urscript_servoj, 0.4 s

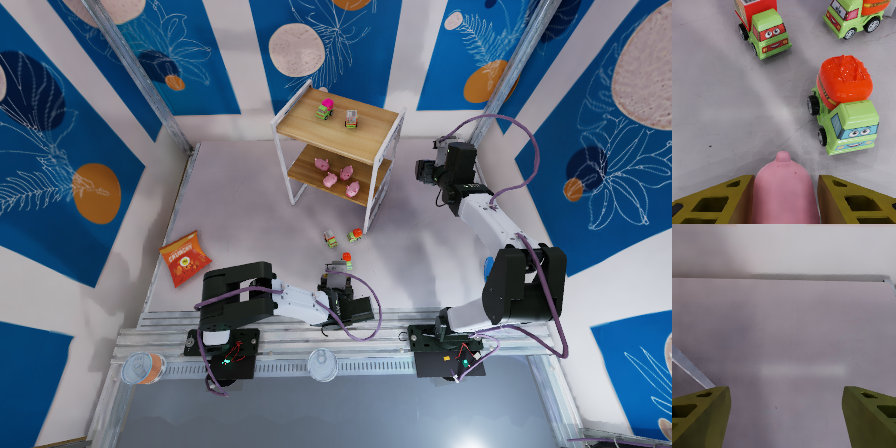R joints 0 85 61 -6 0 0, 456 -306 212, 86 1 -51, 1 -100 0, 57. L joints -82 112 54 -18 -55 -73, 179 -9 22, 82 -2 -57, -3 -100 -1, 30. Camera -110 -12 850, 50 0 -87, -2 -100 -1
servoj([0.0057, 1.4887, 1.0576, -0.0988, 0.0037, 0.0063]) # right
rq_move(99) # right
servoj([-1.4318, 1.9478, 0.9363, -0.3156, -0.9547, -1.2783]) # left
rq_move(172) # left

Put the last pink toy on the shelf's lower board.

rq_move(98) # right
servoj([-1.4187, 1.8352, 0.9170, -0.3504, -0.9320, -1.1853]) # left
rq_move(235) # left
